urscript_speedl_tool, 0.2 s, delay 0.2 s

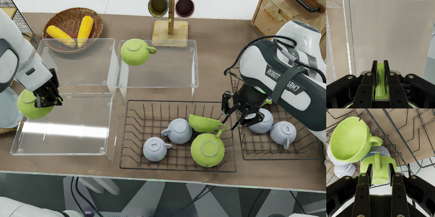R 190 714 331, -34 90 -27, 79 11 -61, 30. L -345 649 384, 6 100 0, -1 0 -100, 12. Camera 855, -3 88 48, 100 3 0

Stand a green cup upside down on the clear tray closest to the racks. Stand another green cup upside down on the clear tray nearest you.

speedl(in_tool([-0.001, 0.002, 0.001, 0.00, 0.00, 0.00]), a=5) # right
rq_move(168) # right
speedl(in_tool([0.001, 0.001, 0.002, -0.01, 0.00, 0.01]), a=5) # left
rq_move(254) # left
